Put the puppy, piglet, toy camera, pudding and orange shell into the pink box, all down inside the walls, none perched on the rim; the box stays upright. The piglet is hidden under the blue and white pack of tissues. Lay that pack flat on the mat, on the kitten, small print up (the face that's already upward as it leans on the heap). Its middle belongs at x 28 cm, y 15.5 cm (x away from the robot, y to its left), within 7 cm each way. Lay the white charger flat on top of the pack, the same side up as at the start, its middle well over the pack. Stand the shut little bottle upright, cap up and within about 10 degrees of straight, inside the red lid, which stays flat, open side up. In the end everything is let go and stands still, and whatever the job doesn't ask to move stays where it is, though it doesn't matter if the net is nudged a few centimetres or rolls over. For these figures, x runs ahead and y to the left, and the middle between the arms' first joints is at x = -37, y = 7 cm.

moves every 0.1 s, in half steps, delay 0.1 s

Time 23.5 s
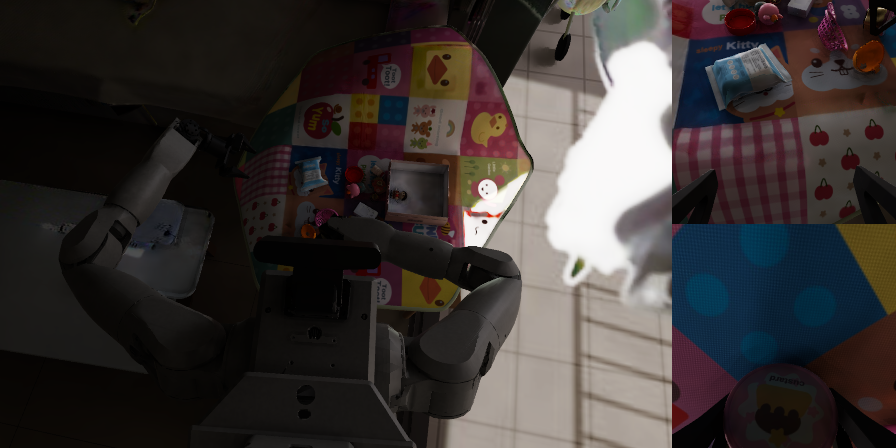C570 R502824341499600499426500568056e603761303 L436793402575564487483500402089e364733308

R500498503501500498460
R500496503501500498460
R500472503
R500452500
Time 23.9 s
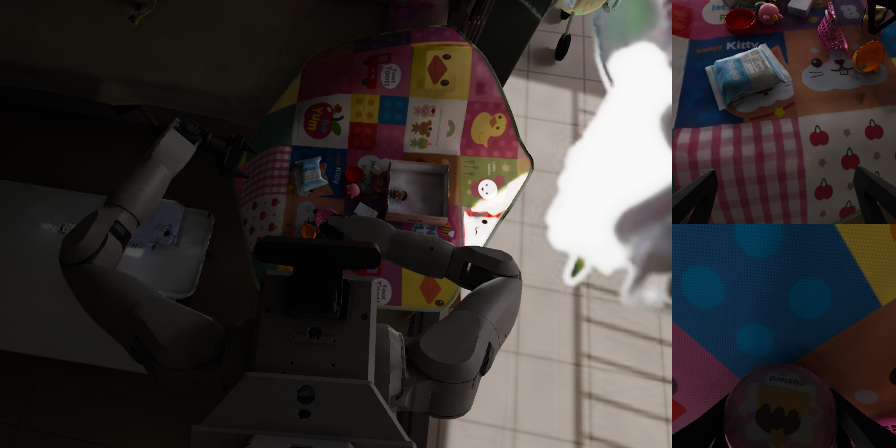C570 R503823342500600500426500568056e604760304 L436793402575564487483500402089e364733308

R497430500
R498420506e514456537
R501448506e513464528
R504476511
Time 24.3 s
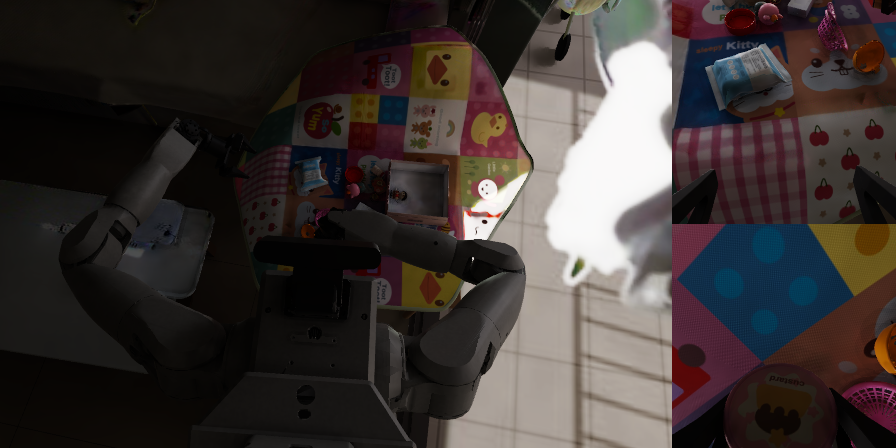C570 R502811341500600499426500568056e605756307 L436793402575564487483500402089e364733308

hold
R502508491
R499504494
hold
